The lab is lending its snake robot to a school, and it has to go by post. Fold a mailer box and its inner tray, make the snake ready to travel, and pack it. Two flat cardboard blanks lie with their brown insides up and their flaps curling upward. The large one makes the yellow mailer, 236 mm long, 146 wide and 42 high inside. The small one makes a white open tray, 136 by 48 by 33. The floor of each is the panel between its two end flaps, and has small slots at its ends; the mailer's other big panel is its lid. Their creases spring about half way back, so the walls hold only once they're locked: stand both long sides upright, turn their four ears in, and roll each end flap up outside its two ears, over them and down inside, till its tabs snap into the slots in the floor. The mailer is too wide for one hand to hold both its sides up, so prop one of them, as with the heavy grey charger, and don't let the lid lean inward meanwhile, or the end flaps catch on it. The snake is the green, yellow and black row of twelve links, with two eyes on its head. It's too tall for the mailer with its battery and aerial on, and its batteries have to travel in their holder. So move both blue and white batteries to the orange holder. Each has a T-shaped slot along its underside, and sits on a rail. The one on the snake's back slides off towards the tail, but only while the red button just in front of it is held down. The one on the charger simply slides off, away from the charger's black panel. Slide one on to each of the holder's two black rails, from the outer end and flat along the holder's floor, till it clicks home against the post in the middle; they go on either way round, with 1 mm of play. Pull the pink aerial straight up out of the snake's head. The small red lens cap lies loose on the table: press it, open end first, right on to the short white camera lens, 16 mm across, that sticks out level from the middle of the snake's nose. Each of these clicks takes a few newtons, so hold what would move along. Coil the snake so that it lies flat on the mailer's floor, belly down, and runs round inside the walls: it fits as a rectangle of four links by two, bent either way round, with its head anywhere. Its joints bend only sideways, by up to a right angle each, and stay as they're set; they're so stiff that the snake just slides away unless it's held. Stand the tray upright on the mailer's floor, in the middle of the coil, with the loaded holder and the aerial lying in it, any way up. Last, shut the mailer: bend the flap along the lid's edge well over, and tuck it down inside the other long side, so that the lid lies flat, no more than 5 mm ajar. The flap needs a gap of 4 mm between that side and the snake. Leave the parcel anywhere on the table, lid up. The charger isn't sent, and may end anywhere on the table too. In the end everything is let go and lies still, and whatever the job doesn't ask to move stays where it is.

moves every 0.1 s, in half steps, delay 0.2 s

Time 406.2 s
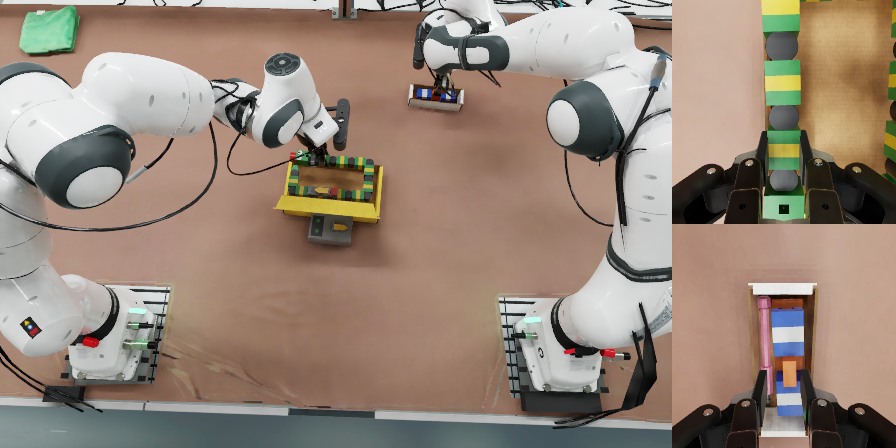C570 R572763449500600500514500599030e608640349 L492758389520598496489498401025e409624326

L502488470
L502490472
L496488478
L494488484
L492486488
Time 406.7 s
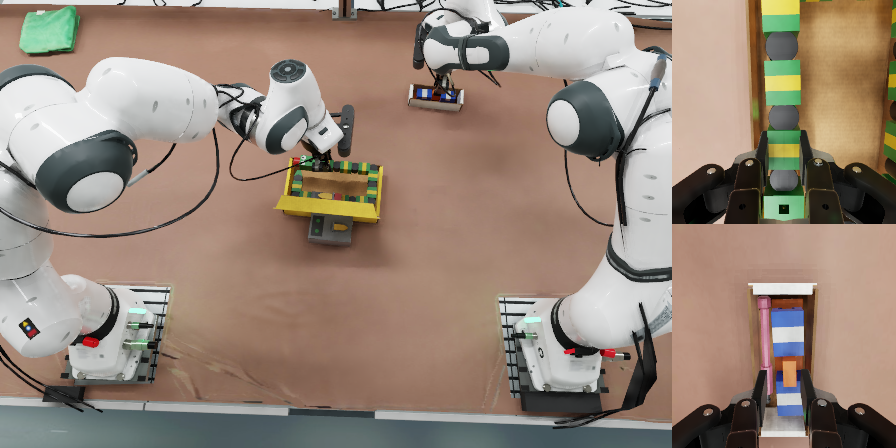C570 R572763449500600500514500599030e608640349 L495758386519598496489498401025e410624325

L490486488
L490486488
L490486488
L492488488
L494490490
L496494494
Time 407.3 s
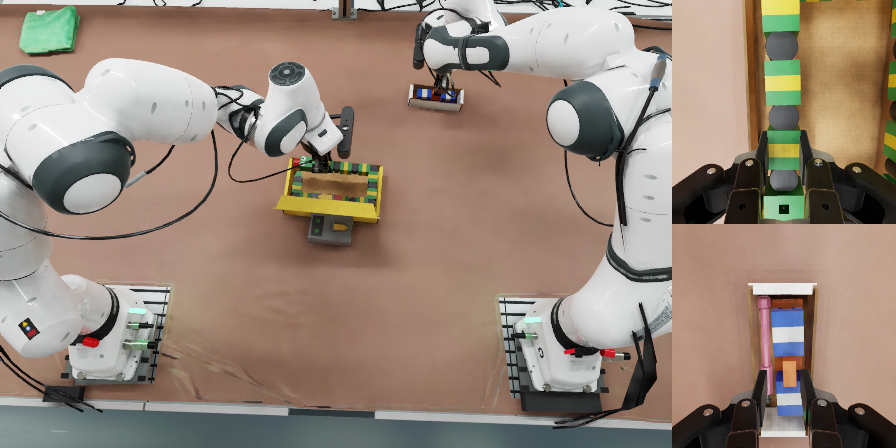C570 R572763449500600500514500599030e608640349 L494758385520598497489499401025e410623325

hold
hold
L502504504
L502504506
L502504504
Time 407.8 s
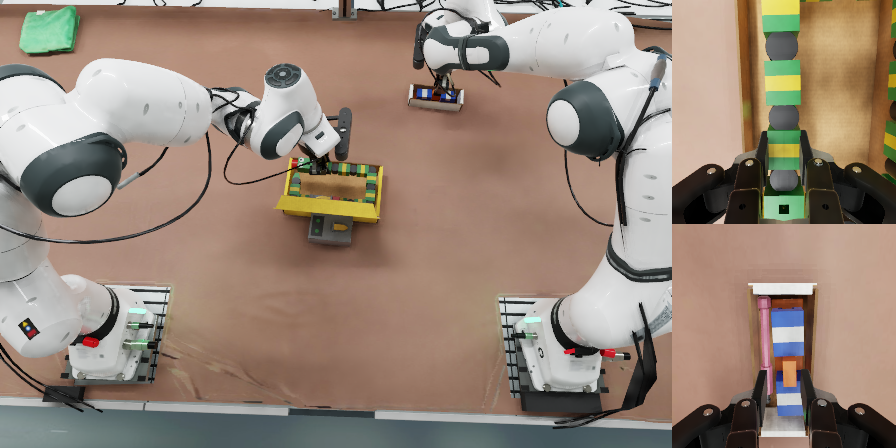C570 R572763449500600500514500599030e608640349 L493756384520598497489500401025e408622323

L502504504
L504504504
L504504502
L504504502
L504504502
L504504502
L504504504
L504514506
L504524508500502498490
L504534508
